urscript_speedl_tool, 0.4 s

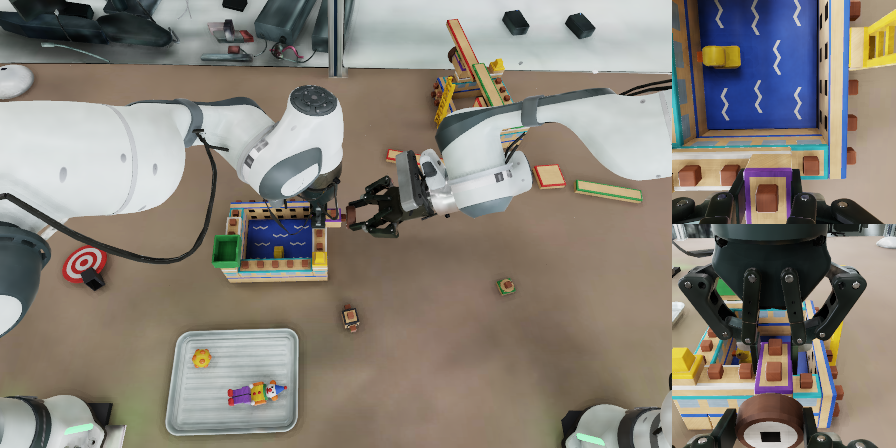R 45 796 426, -87 49 0, -2 -3 100, 51. L -31 801 426, 0 100 -1, 0 1 100, 32. Camera 904, 0 89 45, 100 -1 0

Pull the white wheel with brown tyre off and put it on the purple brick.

speedl(in_tool([-0.001, -0.002, -0.002, 0.00, 0.00, 0.00]), a=5) # right
rq_move(222) # right
speedl(in_tool([0.000, 0.000, 0.000, 0.00, 0.00, 0.00]), a=5) # left
rq_move(255) # left
